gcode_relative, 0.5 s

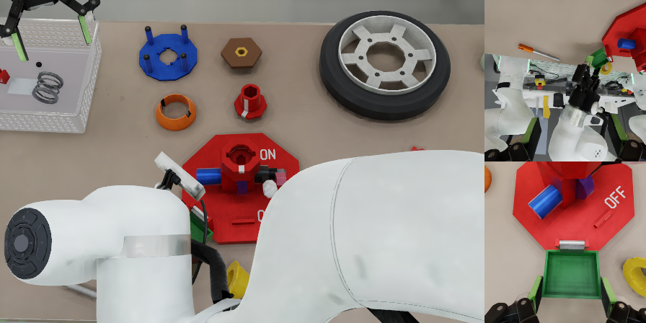R 288 103 51, 37 -31 -88, -66 -75 -1, 69. L 464 253 271, -66 -25 -71, 36 -93 -1, 79. Camera -13 -8 861, 47 2 -88, 2 -100 -1

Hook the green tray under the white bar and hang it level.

T1 G91 G1 X1.8 Y-2.1 Z-12.4 A-10.0 B-10.8 C1.0 S29.2
T2 G91 G1 X0.0 Y0.0 Z0.0 A0.0 B0.0 C0.0 S79.4
